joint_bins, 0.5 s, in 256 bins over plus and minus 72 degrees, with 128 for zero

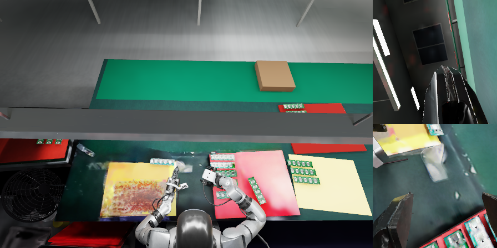R joints -41 -51 28 -26 29 52 31, 305 -55 156, 42 62 -66, 90 -36 24, 70. L joints -14 35 -44 -3 71 33 16, 341 99 122, 97 -24 5, 11 23 -97, 0. Camera 57 43 1172, 48 1 -88, 3 -100 1

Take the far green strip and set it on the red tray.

128 128 128 129 128 127 129 225 129 141 143 112 102 128 86 81
